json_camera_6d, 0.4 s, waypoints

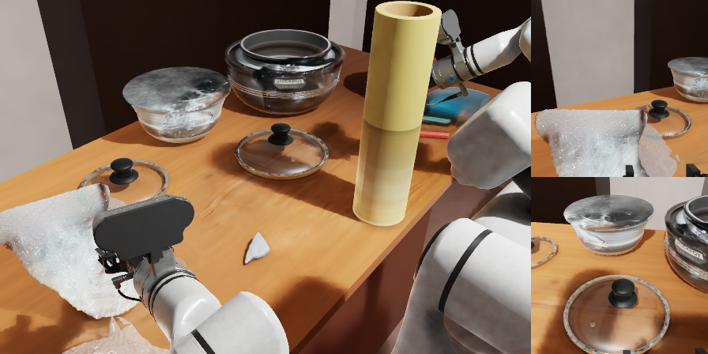R 235 -158 1091, -72 28 63, 46 -49 74, 62. L -189 89 711, -47 -16 87, 87 -25 42, 55. Camera 630, 0 -83 -55
{"right": {"position": [0.235, -0.158, 1.091], "rotation": [-0.517, -0.827, -0.222, 0.461, -0.487, 0.742], "gripper": 0.062}, "left": {"position": [-0.189, 0.089, 0.711], "rotation": [-0.151, -0.955, -0.256, 0.872, -0.251, 0.421], "gripper": 0.055}}

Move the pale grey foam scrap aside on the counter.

{"right": {"position": [0.235, -0.158, 1.091], "rotation": [-0.517, -0.827, -0.222, 0.461, -0.487, 0.742], "gripper": 0.062}, "left": {"position": [-0.114, 0.074, 0.775], "rotation": [-0.068, -0.983, 0.171, 0.969, -0.024, 0.248], "gripper": 0.054}}
